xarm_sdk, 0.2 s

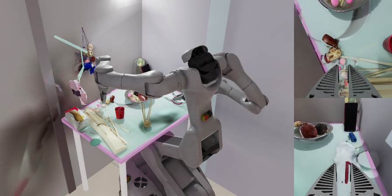R 388 -298 27, 79 13 -60, 17 -99 0, 42. L 654 154 68, 21 -3 -98, -94 28 -21, 28. Camera -841 1019 1248, 63 -53 -56, -65 -76 0
right.set_servo_cartesian([388.5, -297.8, 27.3, 180.0, -53.1, 9.7])
right.set_gripper_position(296)
left.set_servo_cartesian([654.0, 153.9, 67.9, -168.1, 1.6, -106.1])
left.set_gripper_position(196)

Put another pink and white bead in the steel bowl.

right.set_servo_cartesian([386.1, -297.2, 38.6, 179.8, -53.1, 9.9])
right.set_gripper_position(303)
left.set_servo_cartesian([657.4, 153.8, 59.5, -168.0, 1.5, -106.1])
left.set_gripper_position(194)
